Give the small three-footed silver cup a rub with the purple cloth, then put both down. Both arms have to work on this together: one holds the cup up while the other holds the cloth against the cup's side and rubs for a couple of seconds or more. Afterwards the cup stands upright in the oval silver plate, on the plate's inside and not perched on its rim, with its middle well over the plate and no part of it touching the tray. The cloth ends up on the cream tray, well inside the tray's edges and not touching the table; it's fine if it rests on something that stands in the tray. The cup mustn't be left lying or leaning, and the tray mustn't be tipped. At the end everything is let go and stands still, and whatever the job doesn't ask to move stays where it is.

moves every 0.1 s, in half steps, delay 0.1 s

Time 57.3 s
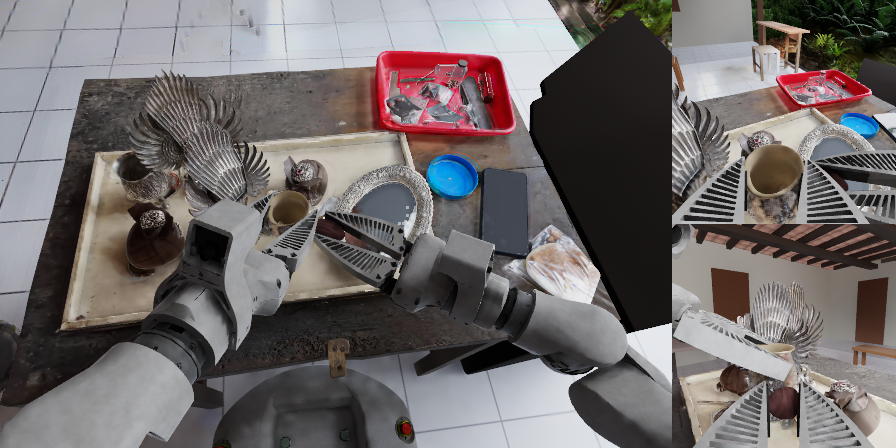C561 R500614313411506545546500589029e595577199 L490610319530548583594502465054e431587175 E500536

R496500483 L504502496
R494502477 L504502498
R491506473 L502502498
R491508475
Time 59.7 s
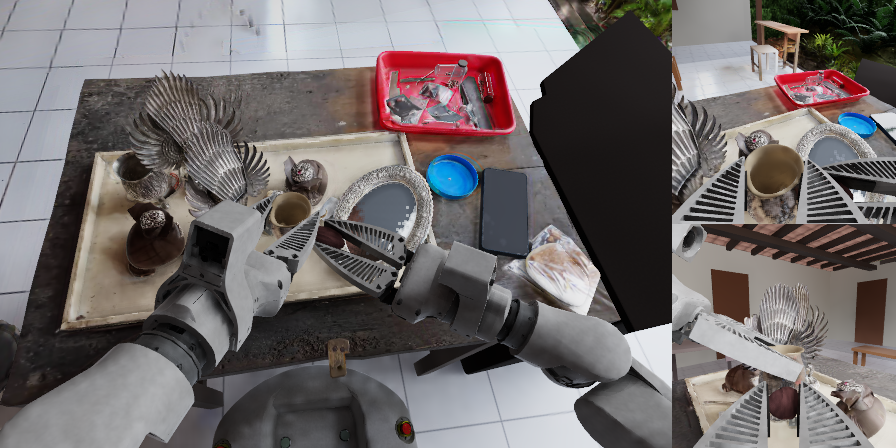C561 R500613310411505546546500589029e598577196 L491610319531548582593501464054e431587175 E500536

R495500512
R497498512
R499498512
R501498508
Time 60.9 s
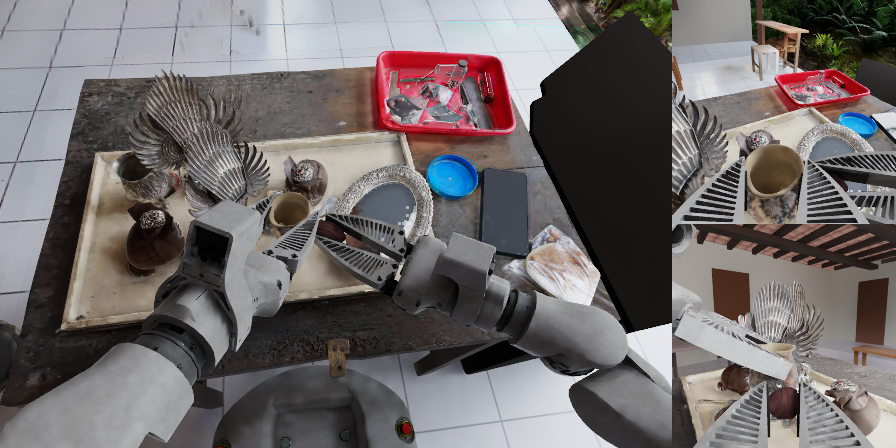C561 R500614312411505545545500589029e594577199 L490610319531548582593501464054e431587175 E500536

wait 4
R506508497498502498500 L496498483
R513516493 L487498469
R509530491493504489500 L478500445
R501536490490506485500 L463500434
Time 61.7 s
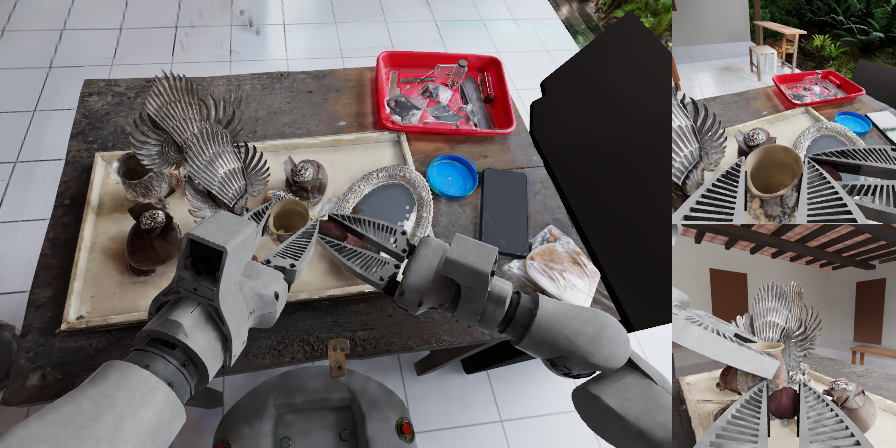C561 R501615312412507547547501588029e597576198 L490609314532547582593501463054e430588171 E500536

R491536491488508481500 L463502426
R484536494486510476500 L463504426
R479536494485510472500 L467504434
R476536496483510470500 L472506443
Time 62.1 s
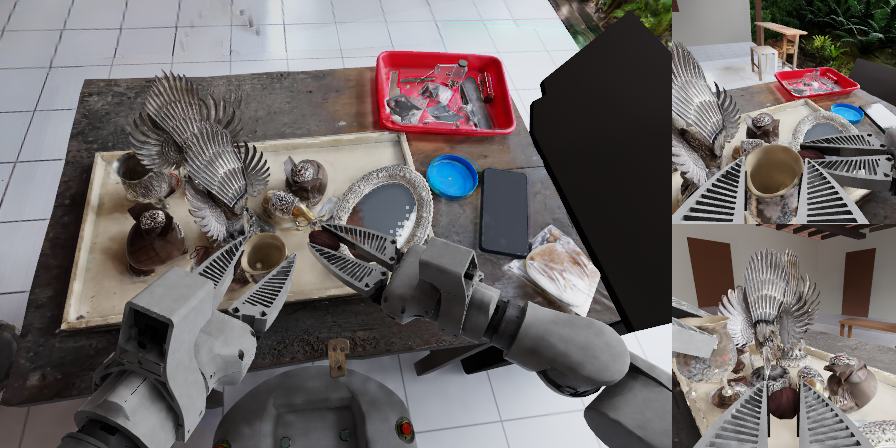C561 R498621312417523552553502585029e604572197 L483608300532547582593501464054e425591159 E500536

R474534497485510472500 L478504456
R476532500486510476500 L481504466e478496463
R474538501488508481500 L488502483e480494480
R470542501490508483500 L486500499
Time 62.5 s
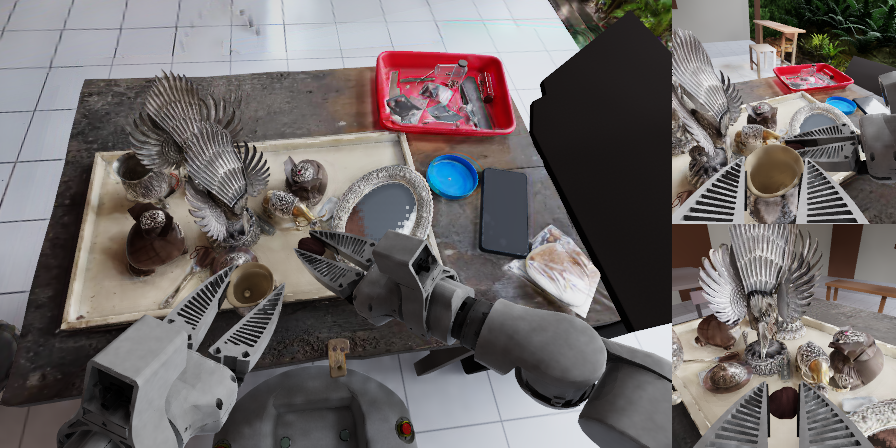C561 R493628313428542555560501580029e605567201 L480608292532548582593500463054e422591151 E500536

R474542501491504487500 L490498503
R478542502495500493500 L492496503
R489536505 L492496503
R492530501 L494498503
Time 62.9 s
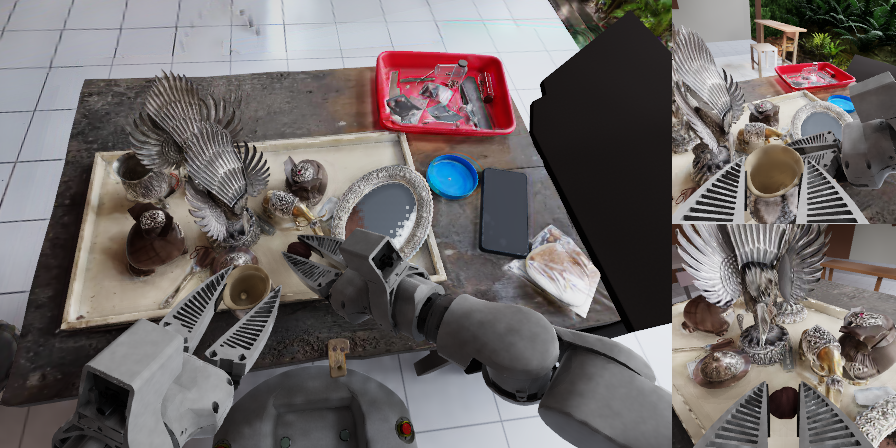C561 R489635314432549555563500578029e600568205 L480608291532548582593501464054e421591150 E500536

R496520498 L496498502
R499512494
R501508494
R501508494
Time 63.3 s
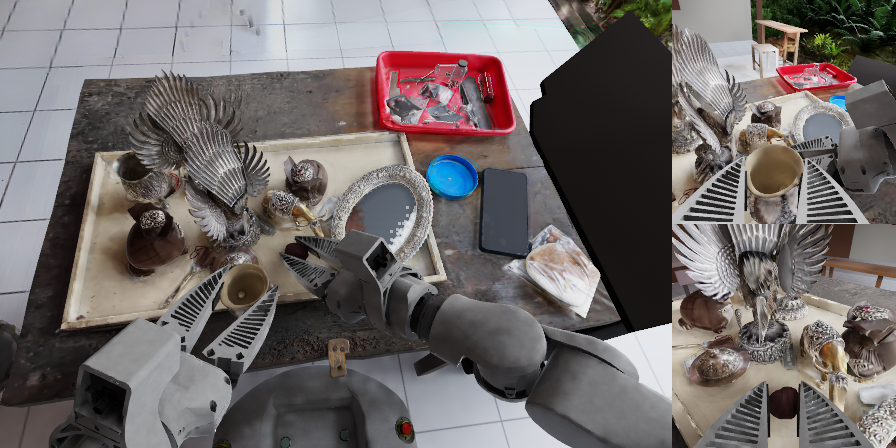C561 R488637315432549555563501578029e598569205 L479608292531548582593501464054e421591150 E500536

R501510494
R501510494
R500506496
hold
hold
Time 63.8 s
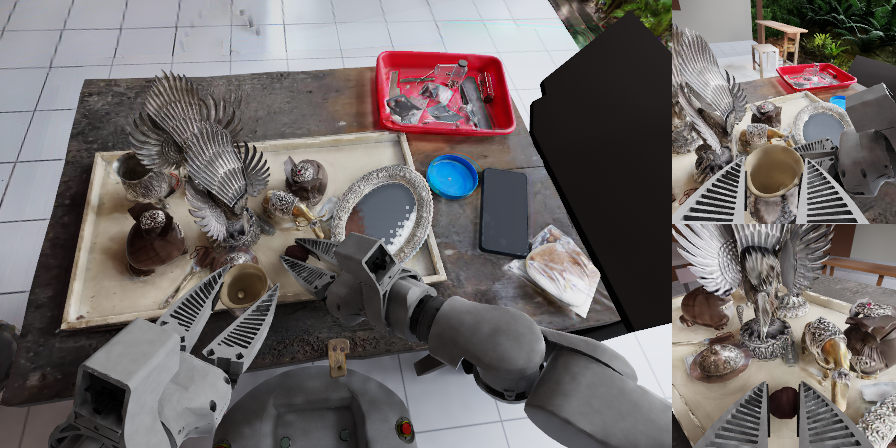C561 R488638314432550554563500578029e598569205 L479608292531548582593501464054e421591150 E500536

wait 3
R500500500500500500517
R500500500500500500517
R500500500500500500511
hold
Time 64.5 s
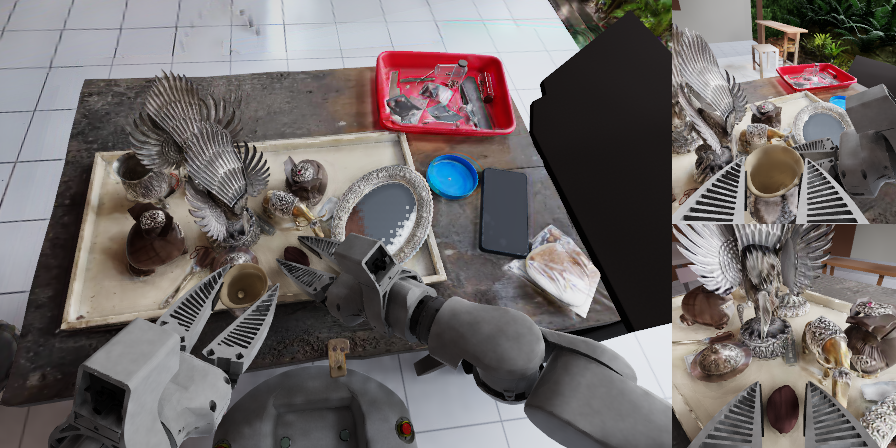C561 R488638314432550554563500578043e598569205 L479608292531548582593501464054e421591150 E500536

hold
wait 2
R513486489
R526474479
R558460466500504500500 L517500514
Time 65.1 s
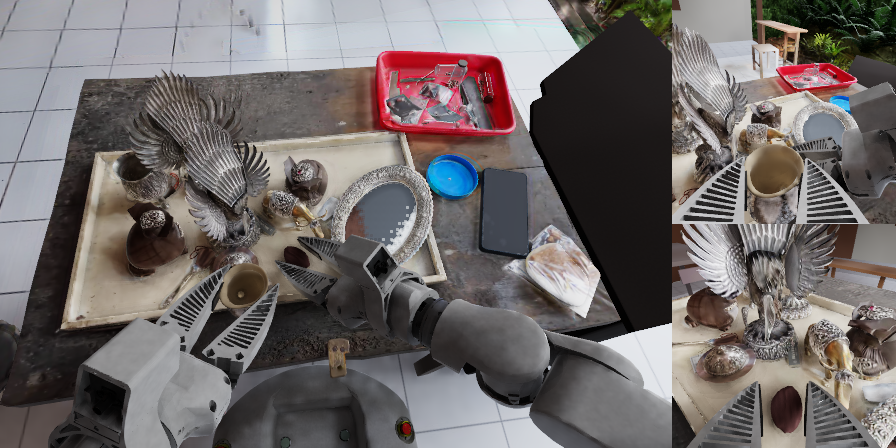C561 R488636312432550554562500578044e601568203 L479608292531548582593501464054e422591151 E500536

R579450458500508500500 L533502528
R606460451504514502500 L557500548
R622472446506522505500 L568498563502496500490
R629484443505526507500 L581494575
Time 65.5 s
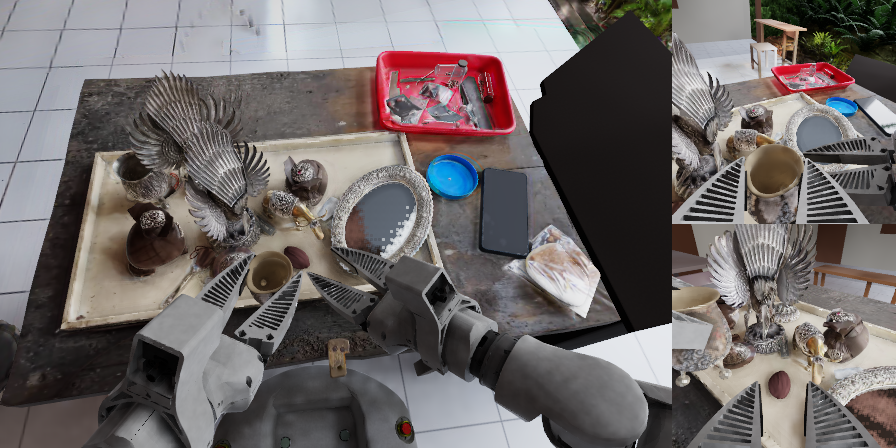C561 R504627303435547560567499574044e616562193 L488610298531549582593501464054e426591159 E500536

R628488445507528507500 L590492582e561488589
R628490447507528507500 L590488584502496498490
R622492444508526505500 L588488582
R608494451506522505500 L585488573
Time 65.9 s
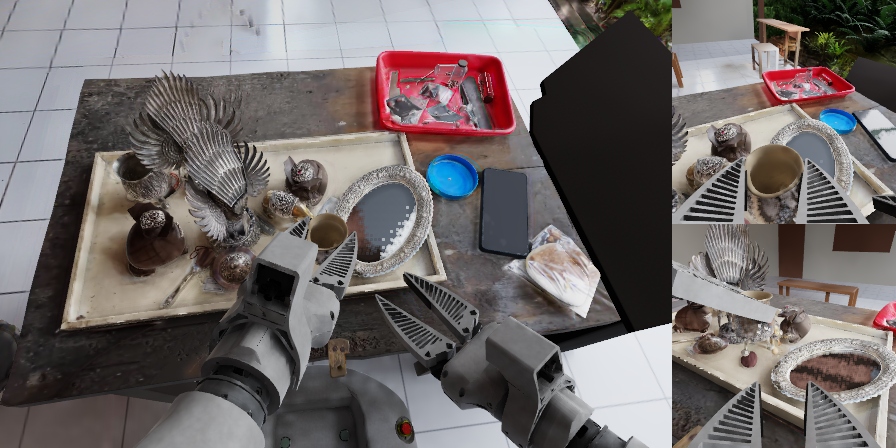C561 R528623293445539574580499560044e630554175 L505611313529549582594501466054e439589174 E500536

R593496455506520505500 L579488569502498500490
R576496468504516502500 L572492564
R559496472502512502500 L568496557502498500490
R535510473498506502500 L551510550
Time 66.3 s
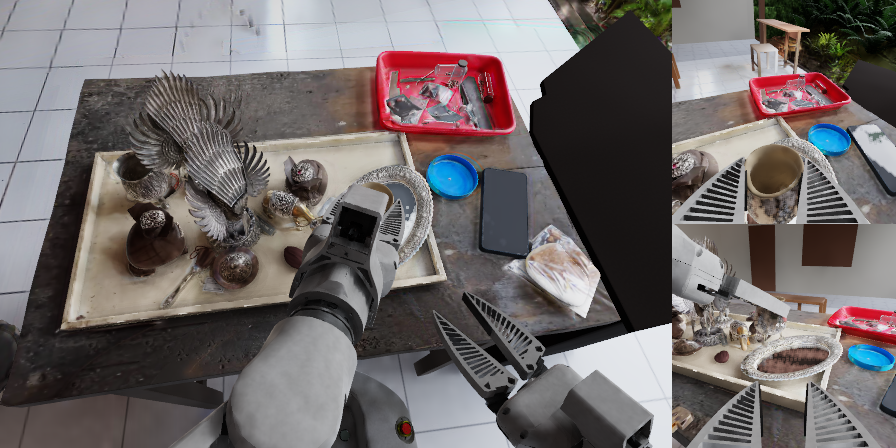C561 R544618288454532583587498549044e635547164 L520611326528549583595501468054e450584187 E500536

R526540461490504499500e504506460 L542522543
R518552460488502499500 L523534531
R507546469490500499500 L514536520
R505514492 L509534511e495490512
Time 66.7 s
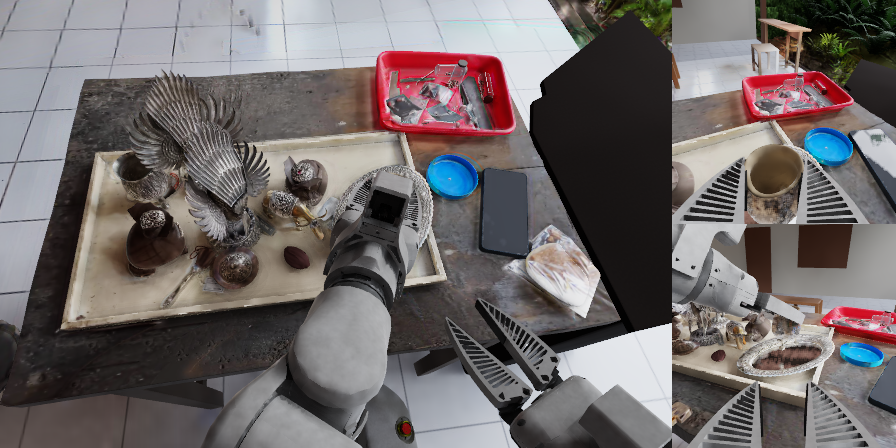C561 R547620284455533583588499548044e636548159 L526617333527548583595501468054e455580192 E500536

L507530507e493492511
L495522508
L500516504
L504508500
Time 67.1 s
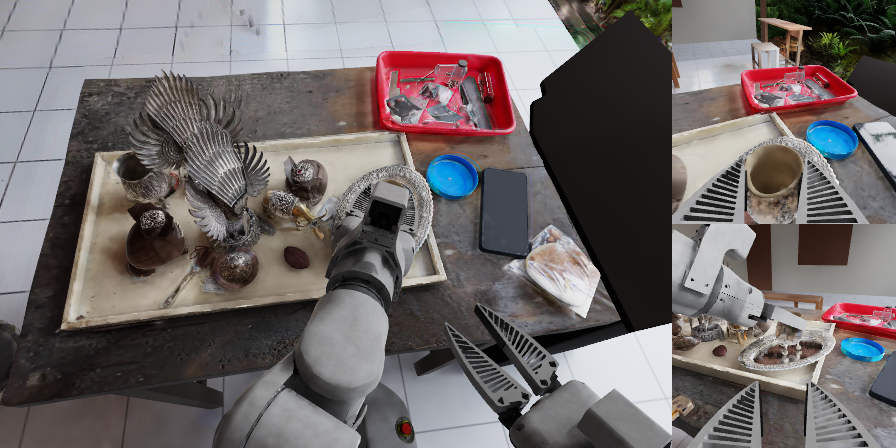C561 R547621283455534583588499548044e636548159 L527623334527548583595501469054e454579193 E500536

L506502499
L506502499
L504502498
L504502496
L504502498
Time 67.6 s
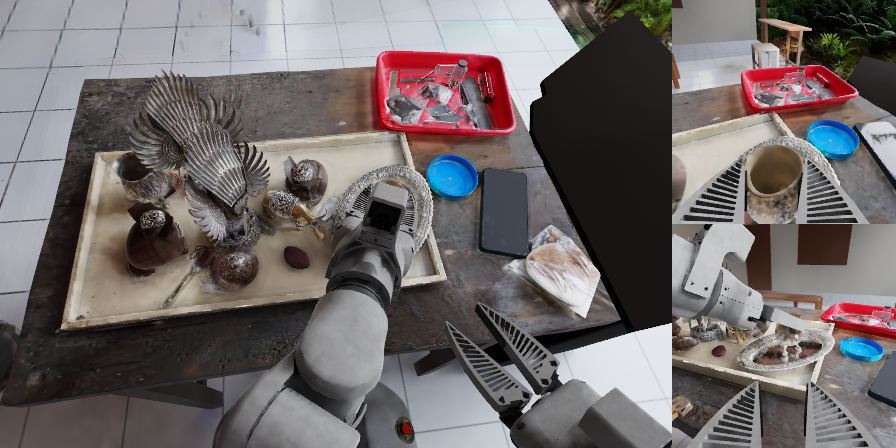C561 R548621283455534583588499548044e636548159 L527623335527548584595501468054e454579193 E500536

hold
hold
hold
L500500498500500500531
L500500498500500500531
